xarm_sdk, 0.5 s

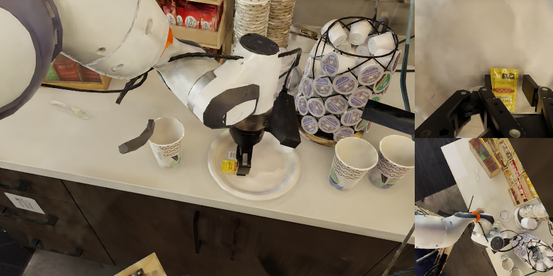R 560 167 19, -2 0 -100, -58 -82 1, 43. Camera 252 -195 691, 32 55 -77, 86 -51 -1
arm.set_servo_cartesian([559.6, 167.1, 19.2, 179.4, 1.0, -35.2])
arm.set_gripper_position(412)

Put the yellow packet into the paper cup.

arm.set_servo_cartesian([564.8, 166.7, 14.1, 179.7, 0.1, -34.8])
arm.set_gripper_position(414)
